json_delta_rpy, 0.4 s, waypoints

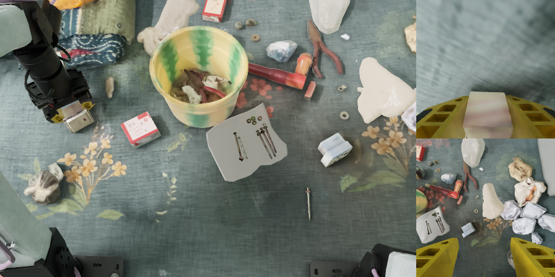R 277 -300 316, 49 0 -87, 0 -100 1, 55. L 316 296 20, -13 -2 -99, 52 -86 -5, 38. Camera -6 -7 690, 37 4 -93, 3 -100 -3

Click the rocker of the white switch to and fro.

{"right": {"position": {"x": 1.5, "y": 55.0, "z": -8.9}, "rotation": {"roll": 10.2, "pitch": 0.2, "yaw": -1.4}, "grip": 0.00}, "left": {"position": {"x": -1.5, "y": -2.5, "z": 28.3}, "rotation": {"roll": -0.4, "pitch": -0.1, "yaw": 0.4}, "grip": 0.24}}
